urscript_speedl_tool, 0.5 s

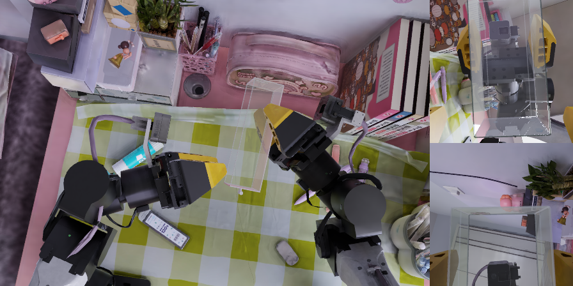R 78 676 199, -68 -23 70, -11 97 21, 70. L -2 689 122, 96 4 27, 12 -95 -27, 94. Camera 955, 0 97 22, 100 0 0

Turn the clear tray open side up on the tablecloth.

speedl(in_tool([0.000, 0.000, 0.000, 0.00, 0.00, 0.00]), a=5) # right
rq_move(92) # right
speedl(in_tool([-0.001, 0.002, 0.005, 0.00, -0.06, 0.00]), a=5) # left
rq_move(0) # left
